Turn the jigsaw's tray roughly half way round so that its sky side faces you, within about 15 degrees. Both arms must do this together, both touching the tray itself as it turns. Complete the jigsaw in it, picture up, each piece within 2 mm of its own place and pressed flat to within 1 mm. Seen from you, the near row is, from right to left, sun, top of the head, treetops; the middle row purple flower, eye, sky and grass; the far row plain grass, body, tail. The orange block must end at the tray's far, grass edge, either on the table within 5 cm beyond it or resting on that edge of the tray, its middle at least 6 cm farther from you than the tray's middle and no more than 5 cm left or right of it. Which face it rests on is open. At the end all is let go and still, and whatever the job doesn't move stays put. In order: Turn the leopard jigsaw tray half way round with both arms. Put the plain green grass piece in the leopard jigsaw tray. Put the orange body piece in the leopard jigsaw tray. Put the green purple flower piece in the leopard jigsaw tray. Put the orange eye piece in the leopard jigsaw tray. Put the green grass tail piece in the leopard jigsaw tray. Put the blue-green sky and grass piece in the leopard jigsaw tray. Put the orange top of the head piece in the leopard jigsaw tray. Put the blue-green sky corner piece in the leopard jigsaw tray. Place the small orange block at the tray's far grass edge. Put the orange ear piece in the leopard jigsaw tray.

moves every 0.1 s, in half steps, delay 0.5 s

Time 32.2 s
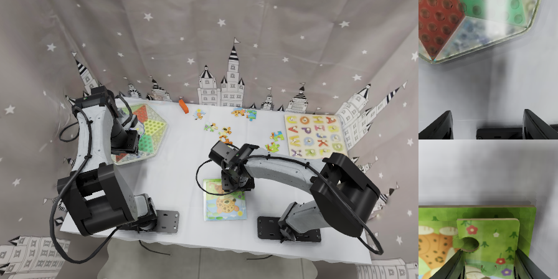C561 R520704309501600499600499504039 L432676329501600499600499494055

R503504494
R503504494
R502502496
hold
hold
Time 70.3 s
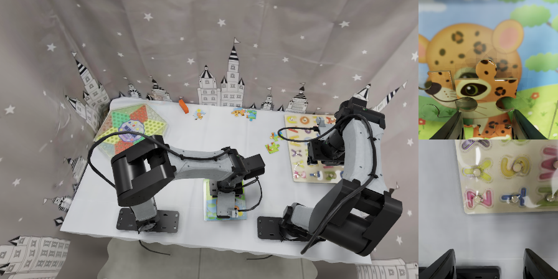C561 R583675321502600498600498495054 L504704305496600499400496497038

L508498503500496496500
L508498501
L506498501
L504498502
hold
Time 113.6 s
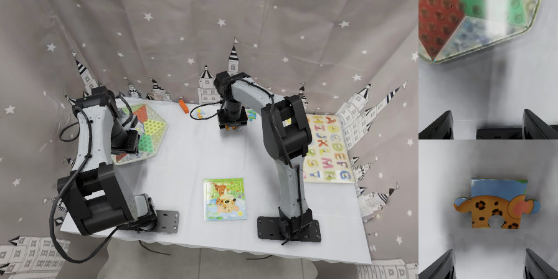C561 R518701369503600496599498516054 L432676329500600499600500495055

R499500506
hold
hold
hold
hold
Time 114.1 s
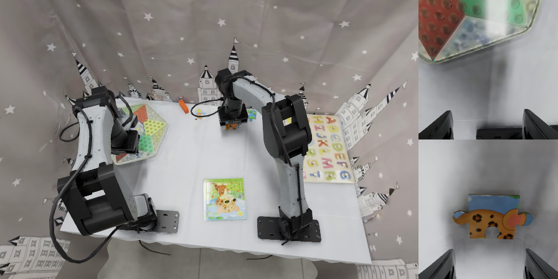C561 R518700371502600498599498516054 L432676329500600499600500495055

R504508500500504498500
R504516502500506498500
R504522502500508498500
R506528501500510498500
R506526497500508498500
R507526493498506498500
R507522491
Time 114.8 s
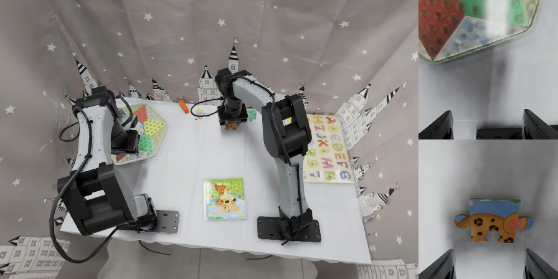C561 R518701372502600499599499516054 L432676329500600499600500495055

R507520491
R507518489
R507518487
R507516487496504496500
R505514487
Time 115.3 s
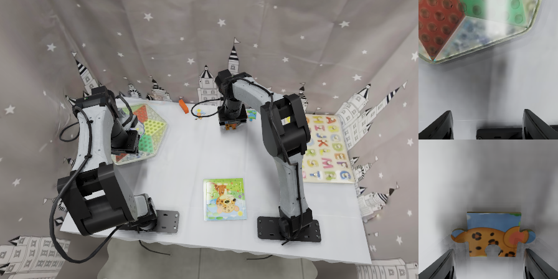C561 R518704373501600500599499514054 L432676329500600499600500495055

R505512487
R505510487
R505510489
R505508489
R503506492
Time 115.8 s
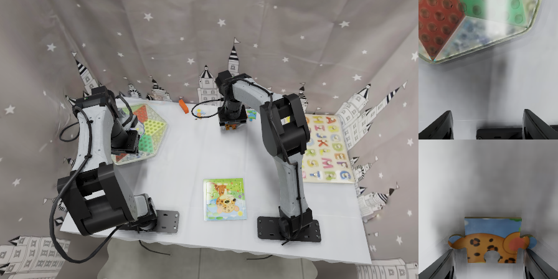C561 R518705373501600500599499513054 L432676329500600499600500495055

R503506492
R503504494
R503488494
R503472494
R503462492
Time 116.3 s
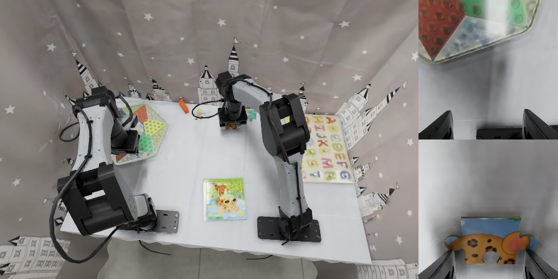C561 R518706373502600499599498512054 L432676329500600499600500495055

R503452492
R498456500
R495460509504500504500
R495464511506500503500
R493466513507500505500
R493464513509500505500
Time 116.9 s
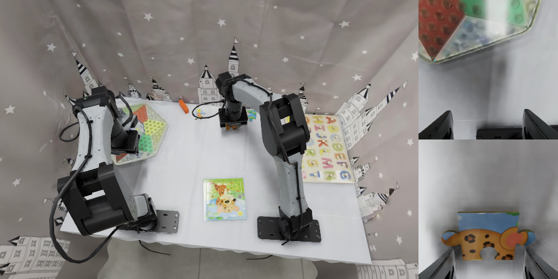C561 R520705371504600496599497511054 L432676329500600499600500495055

R491466513509500505500
R491466513509500505500
R491466513509500505500
R493470511507500505500
R495478507
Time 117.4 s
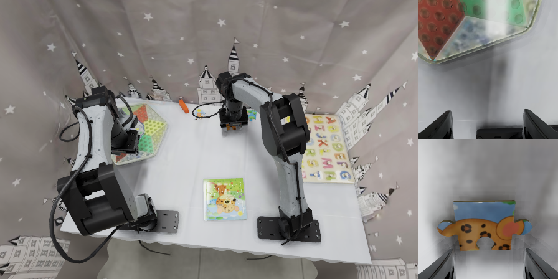C561 R520704370504600495599496511054 L432676329500600499600500495055

R498492500
R500502496
R500506496
R500506496
R500506496
R502506498
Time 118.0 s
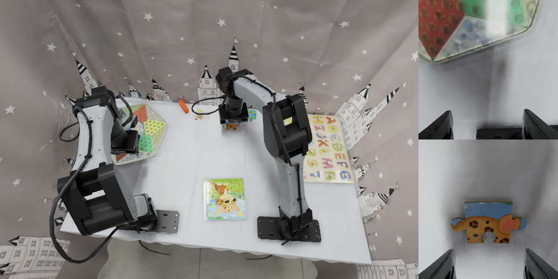C561 R519699372502600499599498511054 L432676329500600499600500495055

R502506498
R502504498
R500504498
R502504498
R502504498
R502504498
R500504498
R500504498
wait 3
R500510498
R500518498
R500526500
R498528504
R497526508
R497524508
R497520510
R497520508
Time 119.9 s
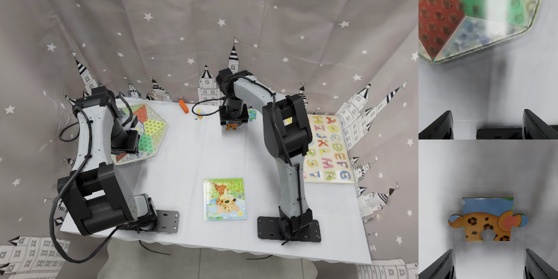C561 R519701370503600497599498511054 L432676329500600499600500495055

R497520506
R498522504
R498522504
R498520502
R498518502
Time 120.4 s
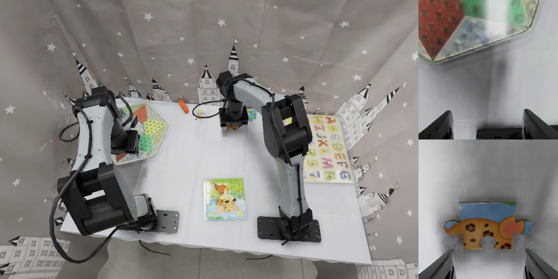C561 R519703371502600498599498511054 L432676329500600499600500495055

R498518502
R500516504
R500514502
R500508502
hold
